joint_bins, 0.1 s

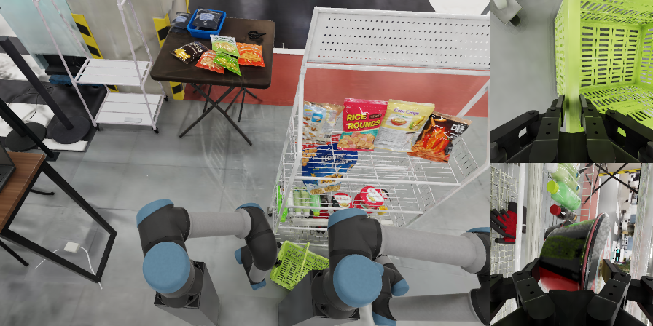R joints -275 0 120 -177 -29 144, 328 -525 560, 89 19 -41, 40 8 91, 70. L joints -244 40 53 -198 -106 -43, 256 -135 189, -15 -35 -93, -36 -85 38, 17. Camera -165 48 1849, 56 2 -83, 6 -100 2

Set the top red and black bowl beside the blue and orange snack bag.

121 120 133 142 125 116 92 128 128 128 128 128 128 1
